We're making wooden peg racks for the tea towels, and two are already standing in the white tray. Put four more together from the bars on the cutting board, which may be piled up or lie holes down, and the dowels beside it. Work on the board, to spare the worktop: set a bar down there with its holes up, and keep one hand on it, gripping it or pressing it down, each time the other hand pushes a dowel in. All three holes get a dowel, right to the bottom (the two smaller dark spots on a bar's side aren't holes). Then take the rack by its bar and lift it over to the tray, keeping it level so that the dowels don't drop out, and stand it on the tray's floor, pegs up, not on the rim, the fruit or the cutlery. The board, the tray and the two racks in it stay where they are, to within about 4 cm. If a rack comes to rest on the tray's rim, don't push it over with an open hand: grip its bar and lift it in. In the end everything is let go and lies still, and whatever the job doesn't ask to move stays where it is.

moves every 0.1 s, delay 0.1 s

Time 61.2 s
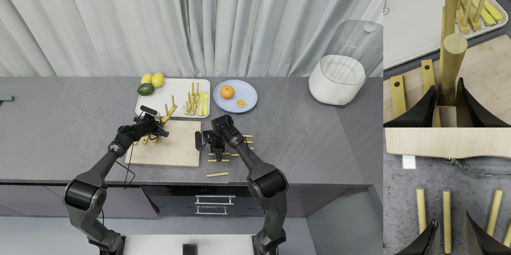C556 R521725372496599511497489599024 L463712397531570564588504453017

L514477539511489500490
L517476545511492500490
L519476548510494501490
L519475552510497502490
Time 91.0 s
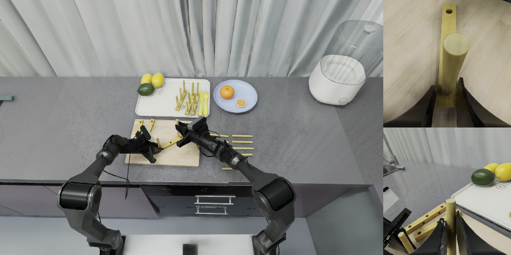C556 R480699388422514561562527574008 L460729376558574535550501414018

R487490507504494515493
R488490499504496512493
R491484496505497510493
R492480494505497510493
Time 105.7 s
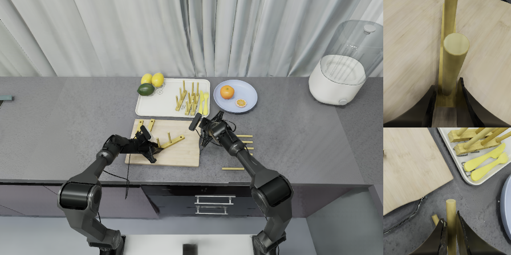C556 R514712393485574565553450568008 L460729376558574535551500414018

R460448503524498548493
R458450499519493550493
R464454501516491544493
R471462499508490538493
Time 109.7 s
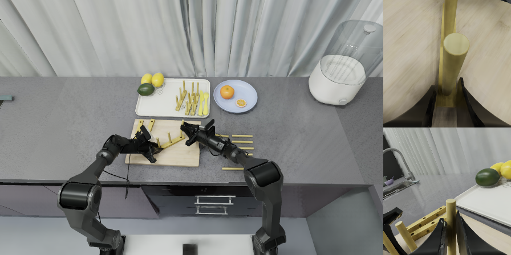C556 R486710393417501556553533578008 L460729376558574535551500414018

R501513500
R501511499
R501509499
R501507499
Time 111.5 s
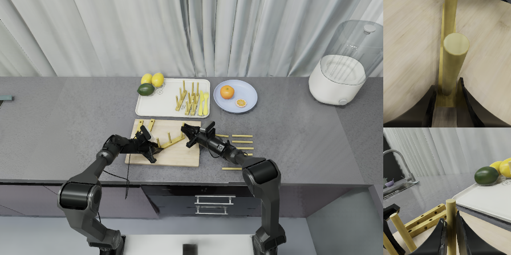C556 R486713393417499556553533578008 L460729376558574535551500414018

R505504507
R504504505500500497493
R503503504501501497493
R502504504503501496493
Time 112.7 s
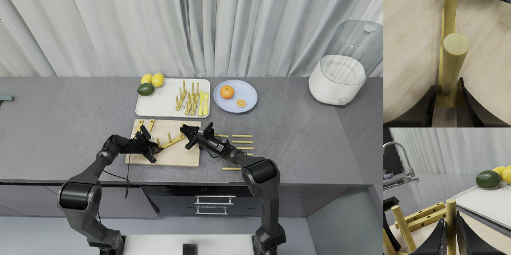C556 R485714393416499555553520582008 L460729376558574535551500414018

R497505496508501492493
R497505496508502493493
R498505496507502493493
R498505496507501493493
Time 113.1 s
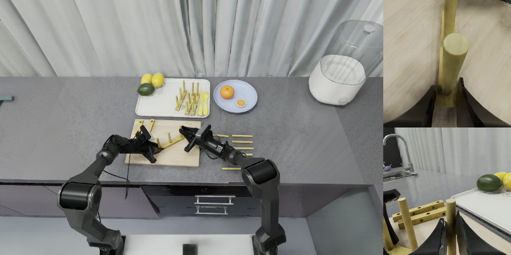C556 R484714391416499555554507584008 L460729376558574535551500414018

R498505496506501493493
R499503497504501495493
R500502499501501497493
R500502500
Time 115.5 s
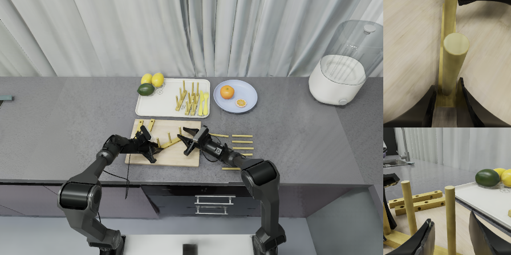C556 R484718390417504556556500583034 L460729376558574535550501414018

R508481490503497503500
R521480490504502498500
R533480493505507493500 L500501499
R541487493507514480489 L500500499
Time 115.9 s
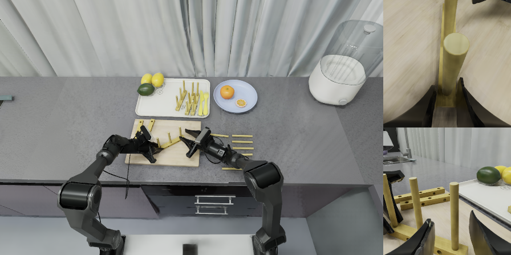C556 R487717387417507556556499583034 L460729376558574535550501414018

R545496492509519469489 L500499498499499500490
R545503485509519461495 L500496498
R545506480507517457500 L500493498
R542508473502511455500 L500491498
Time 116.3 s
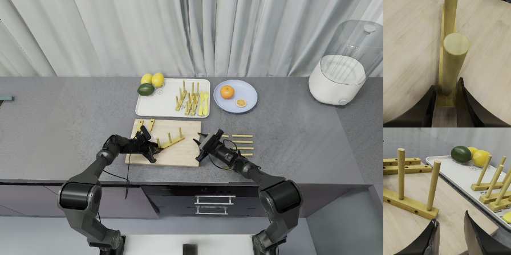C556 R505717380440533573564466569024 L460729375558574534551500414018

R541510469497507454500 L500488499
R538509473493504460500 L499486500
R527509478492499469500 L499486501
R525509475488495468500 L500484502
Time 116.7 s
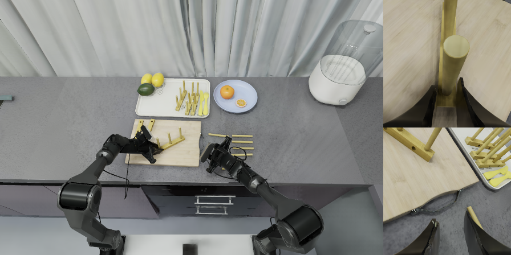C556 R517719370464558573550446568024 L460729374558575532550499413018

R524510471481490468500 L500481504503499499490
R528511468476488465500 L500478504503498499490
R529512468470485468500 L499476506503498499490
R529513469466485471500 L499474507504497498490
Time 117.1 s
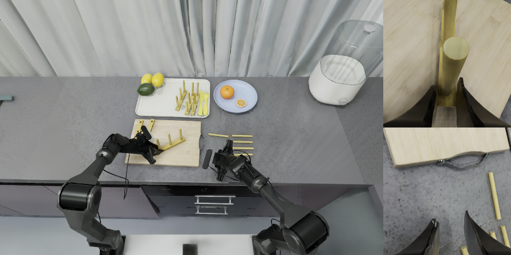C556 R524721360481582554525451583024 L460728373557576529548497412018

R528515476463485476500 L499472509505497498490
R528517481461486481500 L499471511506496498490
R523514492469491487500 L499472512507496498490
R518512500477495492500 L499473513507495497490
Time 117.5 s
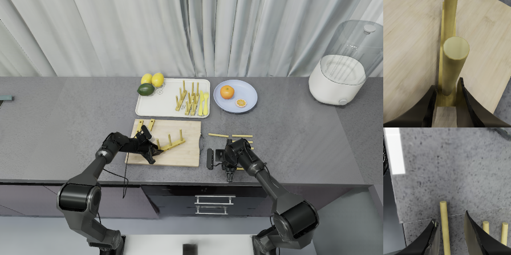C556 R531723353494598519504481598024 L460727372557577527547496412018

R512509501486498494500 L499475513507495497490
R509507498491498495500 L499476512507495497490
R507506494493499496500 L499476512507495497490
R507506493493499496500 L499476513507495497490
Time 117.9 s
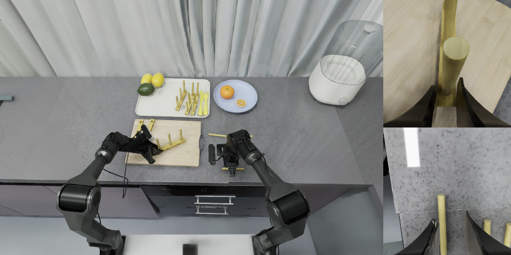C556 R533724356496599510502490599024 L460726372557577528547497412018

R507506494493499496500 L499480512505496497490
R508506494493499496500 L499487509503496498490
R507504495495499496500 L499494505502497499490
R505503496497499497500 L499498503
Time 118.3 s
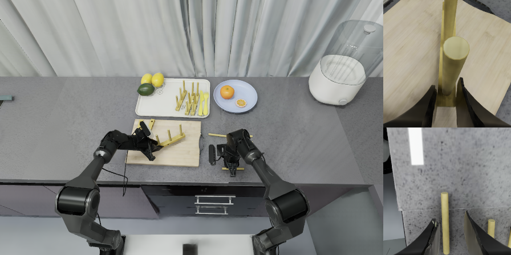C556 R534725354498600506501494600024 L461721374558575532549500413018

R503501498 L499500502
hold
hold
hold
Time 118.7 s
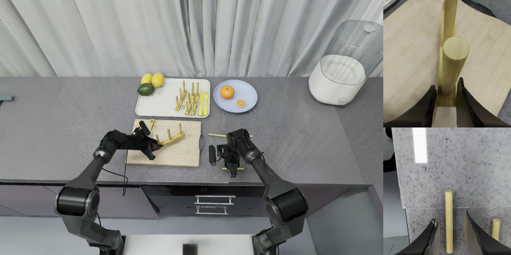C556 R535725354498600504501496600024 L461720375558574534550500413018

hold
hold
hold
hold
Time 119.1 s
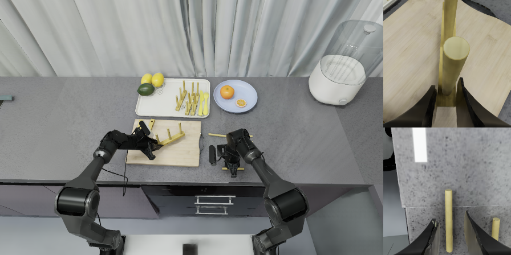C556 R535725354499600505501495600024 L461720375558574534550500413018

L498499500499500501490
L496498502499499502490
L492492511501493503490
L488485522503488504490
L485482531505482503490
L483481537506477502490
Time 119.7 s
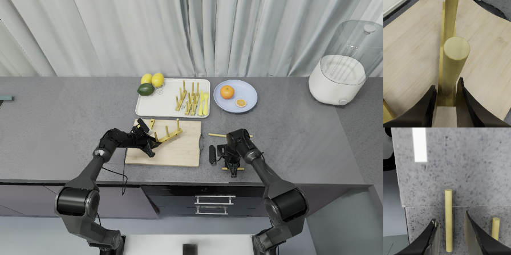C556 R535725354499600505501495600024 L458719378553575539558501418018

L484484538506475502490
L485485538507475502490
L488486538508476502490
L490486539508477502490
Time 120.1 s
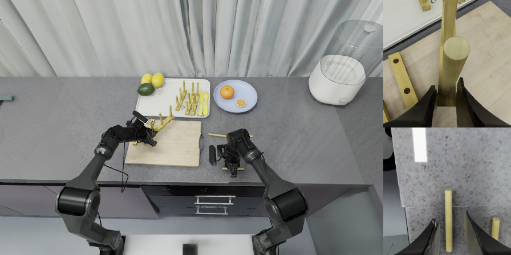C556 R535725354499600505501495600024 L454715389540574554577504437018

L493484541509479501490
L496481544510481501490
L502479548511485502490
L506477552511487502490
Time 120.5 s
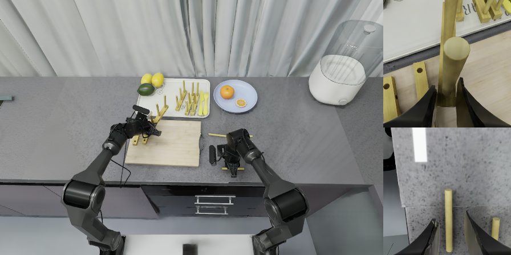C556 R535725354499600505501495600024 L454714399526574562590504457018

L512476558511491502490
L515475561510495502490
L517475562511498503490
L516473561512500503490
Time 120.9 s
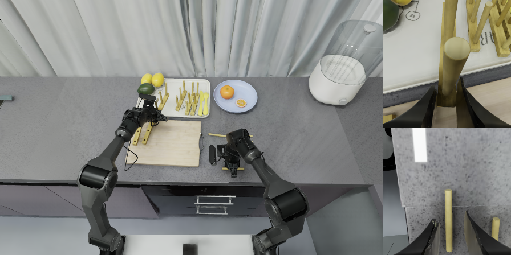C556 R535725354499600505501495600024 L458713416519573565594504468018

L514474555514500502490
L511474549515501502490
L508479535514501502490
L505483524512501503490
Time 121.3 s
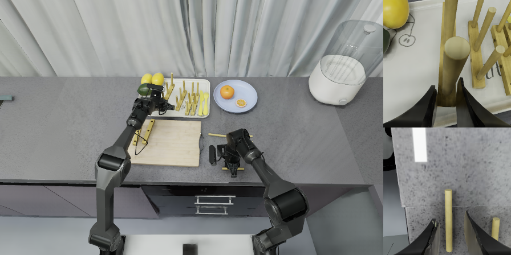C556 R535725354499600505501495600024 L464717431520572567595504468018

L502479515511501503490
L501472512512501503490
L500471508510501502490
L501474506509501501490
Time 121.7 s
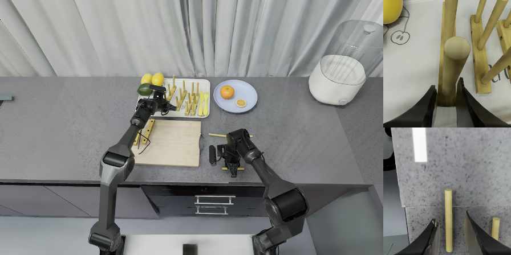C556 R535725354499600505501495600024 L465722434519573565595504468018

L501479505507501501490
L502483504505501501490
L501480504506501502490
L500473506509501502490
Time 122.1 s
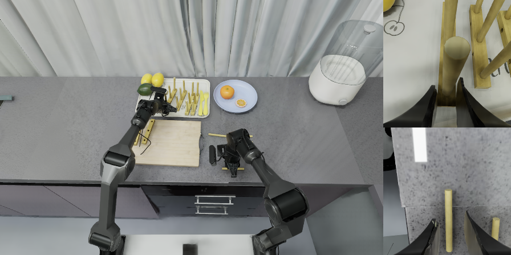C556 R535725354499600505501495600024 L466726432520576561595501468018

L500466509511501502490
L500464509512501502490
L500464509512501502490
L500464509512501502490
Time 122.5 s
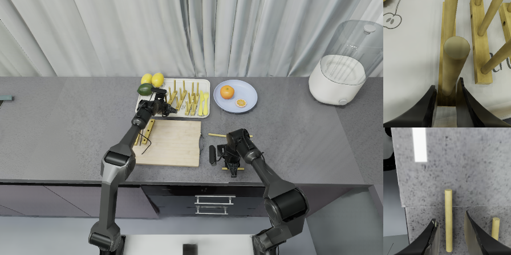C556 R535725354499600505501495600024 L466728432520577560595501468018

L499467509511500501490
L499472507509500501490
L499484504506500501490
L499494502
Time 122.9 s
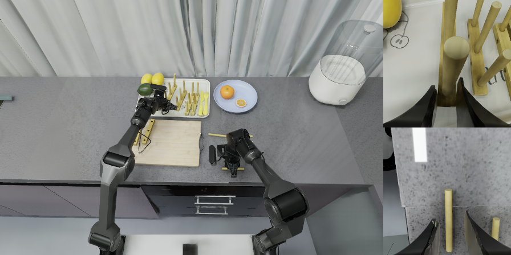C556 R535725354499600505501495600024 L466720434520572567594504467018

hold
L499504500
L500504500
L500504499
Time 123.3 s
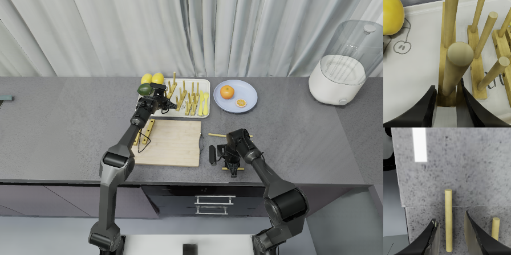C556 R535725354499600505501495600024 L466718435520571568594505468018

L500503499
L500503500
hold
hold
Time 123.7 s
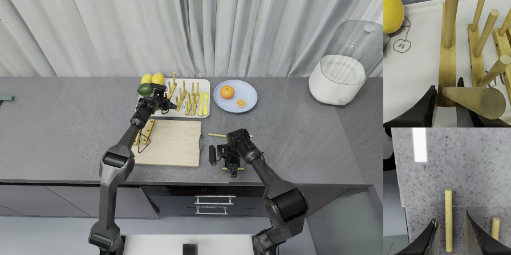C556 R535725354499600505501495600024 L466719434519571568595505468018

L501504500499500499490
L502508500
L503519498497500498490
L503529496495500498490
L503533495495500499490
L503533495495500499490
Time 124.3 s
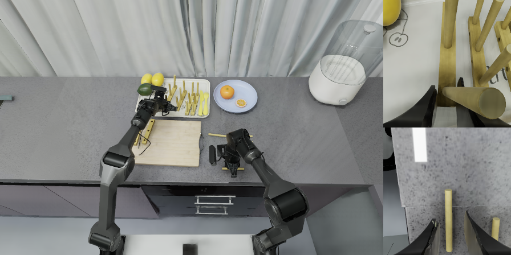C556 R535725354499600505501495600024 L466724434519572566595504468018

L502527497496501499490
L501522498496501499490
L501514499497500499490
L499509501
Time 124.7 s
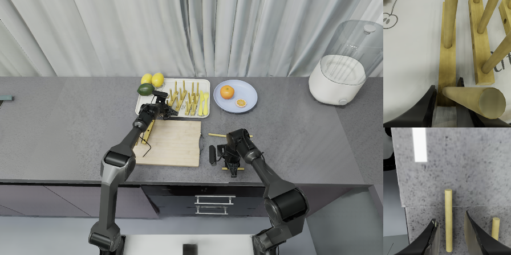C556 R535725354499600505501495600024 L466731432520575563594503467018

L498505501
L499502502
L499501501
L498501501
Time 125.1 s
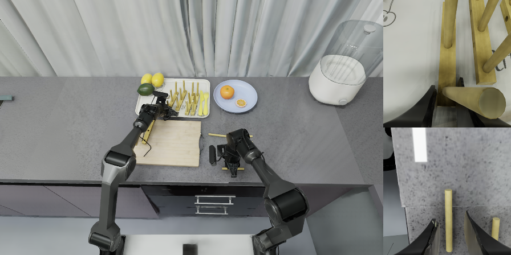C556 R535725354499600505501495600024 L467732433520575563594502467018

L498502500499500500518
L498503500499500500518
L498502498498500500514
L497501497
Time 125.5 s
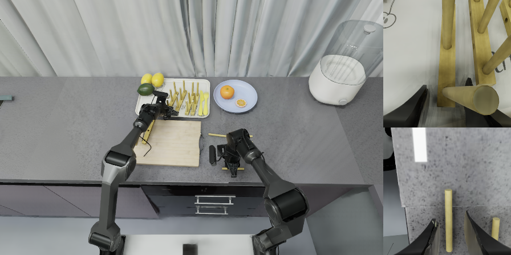C556 R535725354499600505501495600024 L467732433520575563594502467034

L497494495
L496488493
L495477488
L494469485
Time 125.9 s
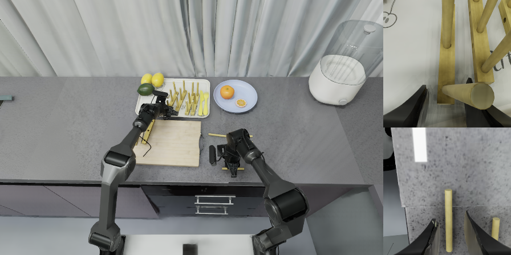C556 R535725354499600505501495600024 L466730432520575563594502467035

L492465478500500499500
L490465472501500498500
L487471465503500497500
L484476462505500496500
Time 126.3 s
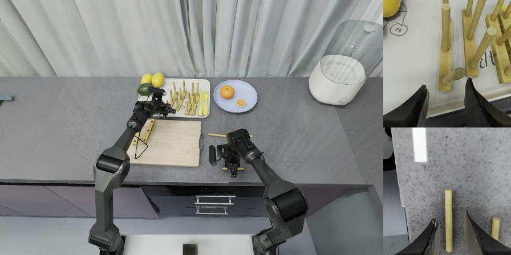C556 R535725354499600505501495600024 L464717425521573564594502467035

L478485459506499496500
L474494457506498496500
L470504454507496496500
L469512453507494496500
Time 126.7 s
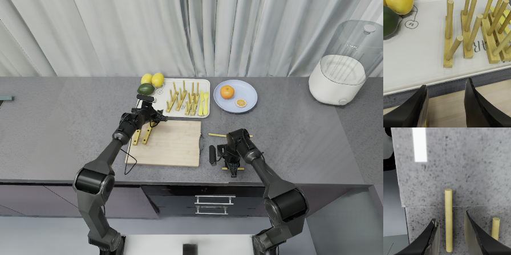C556 R535725354499600505501495600024 L457709410524567570595500468035

L468523450505493498500
L467531448503492499500
L473535455499494500500
L479536464496495501500
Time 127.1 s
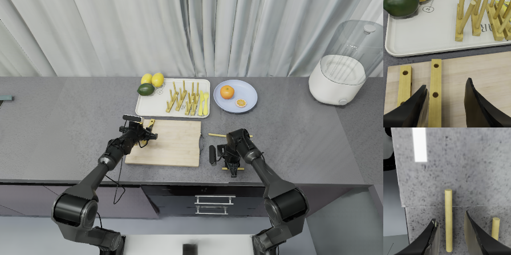C556 R535725354499600505501495600024 L447713391521561576597500474035

L488528481496497501500
L493521493496498501500
L496517500496499501500
L497517502496499501500
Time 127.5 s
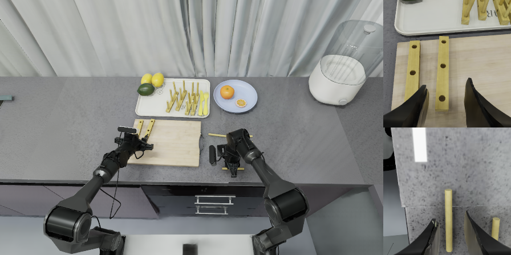C556 R535725354499600505501495600024 L443716384519561577597500476035

L498518502496499501500
L498518502496499501500
L498517502496499501500
L499513501496500500500
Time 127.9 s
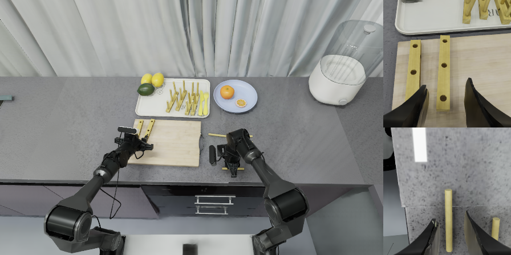C556 R535725354499600505501495600024 L443718384518562577597500477035

L499507501
L500503500
hold
hold
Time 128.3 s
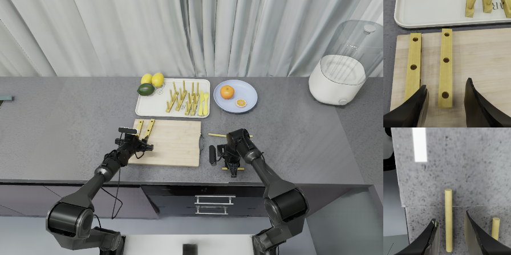C556 R535725354499600505501495600024 L442720384518563575597500477035

hold
hold
hold
hold
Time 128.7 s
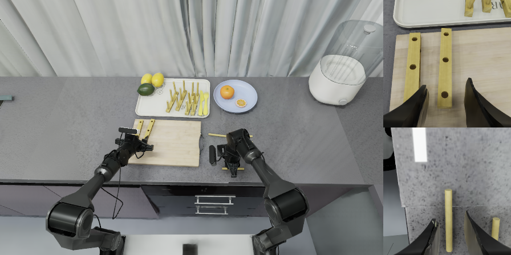C556 R535725354499600505501495600024 L443720384518564575597500477035

hold
hold
R499506503501500501500 L500505502499500501500
R497511506 L500510503497500501500
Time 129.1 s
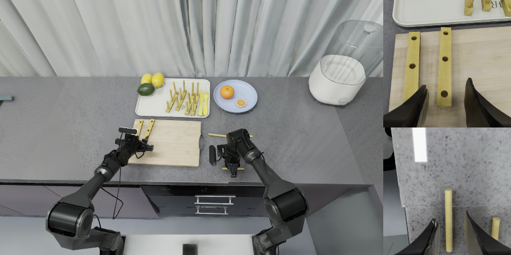C556 R535725354499600505501495600024 L443721384518564575597499477035

R498521505500500500500 L501518504495499501500
R499529502498501500500 L501523504494500501500
R501528499497501499500 L501520503495500501500
R501522498 L500515503496500502500
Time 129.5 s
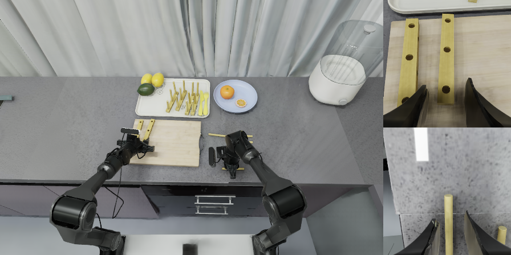C556 R535732354500600502501498600024 L443727385517569571597499477035

R500514498499500500500 L500508502
R500509499 L500505501
R500505499 L500505500
R500505498 L501505499
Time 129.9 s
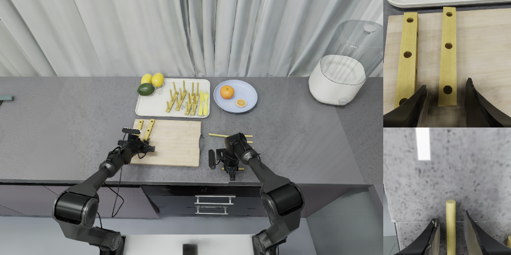C556 R535735354501600502501498600024 L442729386516570570597500477035

R501504498499500500477 L501504499499500500465
R501503498499500500477 L501503498499500500465
R500503498499500500491 L501503498499501500481
R500502500500500500493 L501502497499501500483
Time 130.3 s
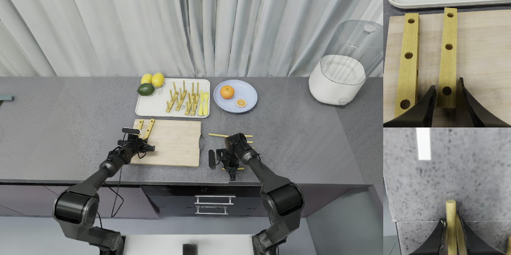C556 R535735354501600501501499600008 L442729386516570570598500478018

R500501499499500500493 L501502497499501500483
R501499497498500500493 L501502498499500500483
R501489498500502500493 L501502498
R501479500502503500493 L500502497
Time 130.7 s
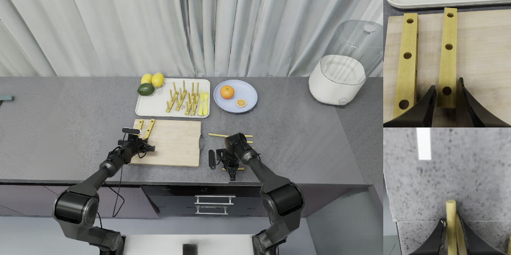C556 R535735353501600501501499600008 L442729386516570570597499478018

R493467513513509504493 L500498497500500500490
R485459526524514508493 L501495497501501500490
R470454530534518515493 L501487496503501499490
R459452531539518522493 L500480495505501499490
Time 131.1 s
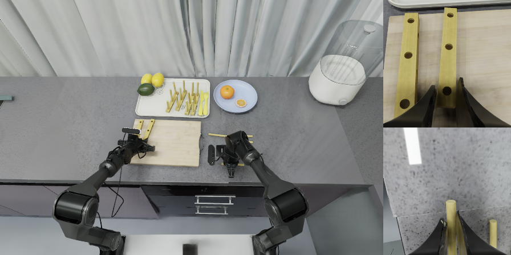C556 R533726357498599514510486599008 L442729386516570570597500478018

R450450528538518529493 L502479492505503500490
R447449526536517535493 L504481490503505502490
R444448525531515541493 L509488488499510503490
R441446524528512545493 L514493487496514505490
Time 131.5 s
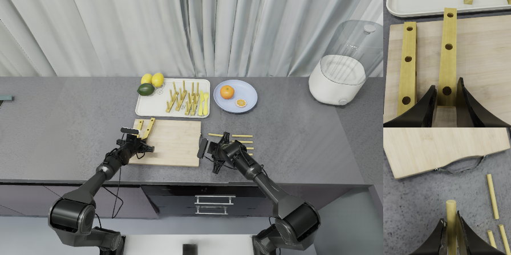C556 R518713364480584551536458583008 L443724383519568571596501474018

R439445523523509549493 L519494489496518505490
R437444522519506552493 L520492491496518503490
R436446520514501554493 L522491491497519501490
R435449517509497555493 L522493490496520500490
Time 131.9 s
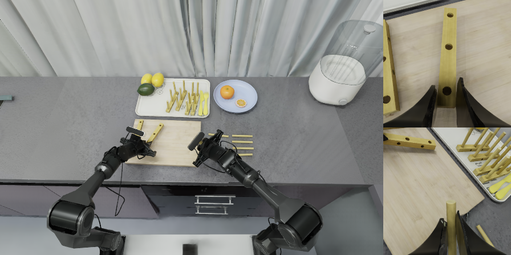C556 R499702371454553571568470567008 L450723378530574561588504453017

R437454516504492554493 L523495489496521498490
R438454513500488555493 L524496489496521497490
R440457511497483552493 L525496488496521495490
R445456511497482549493 L525496487497521493490
